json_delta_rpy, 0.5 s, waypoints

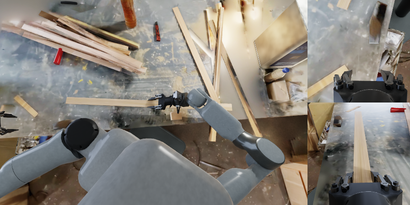R 285 166 66, -42 70 -58, 86 52 -1, 43. L -216 674 161, 17 -13 -98, -60 -80 0, 72. Camera 111 12 972, 21 14 -97, 56 -83 0

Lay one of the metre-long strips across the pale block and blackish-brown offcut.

{"right": {"position": {"x": -2.5, "y": 6.0, "z": 20.5}, "rotation": {"roll": 0.8, "pitch": 0.1, "yaw": 1.9}, "grip": 0.00}, "left": {"position": {"x": -0.1, "y": 0.0, "z": 0.0}, "rotation": {"roll": 0.0, "pitch": 0.0, "yaw": -0.1}, "grip": 0.81}}
